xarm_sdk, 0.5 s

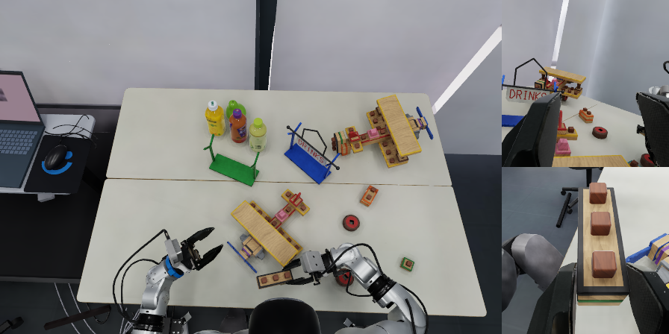R 174 -33 126, -25 90 -37, 97 25 -5, 31. L 243 153 241, 52 -81 29, -86 -47 20, 49. Camera 41 49 1048, 44 2 -90, 2 -100 -2
right.set_servo_cartesian([173.8, -33.4, 125.8, -172.3, -68.3, 97.2])
right.set_gripper_position(324)
left.set_servo_cartesian([243.2, 152.9, 240.8, 35.4, -69.3, 85.4])
left.set_gripper_position(509)

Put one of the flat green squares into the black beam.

right.set_servo_cartesian([164.4, -50.6, 76.8, -178.9, -53.8, 104.3])
right.set_gripper_position(171)
left.set_servo_cartesian([247.1, 168.8, 233.8, 42.2, -71.6, 82.3])
left.set_gripper_position(519)
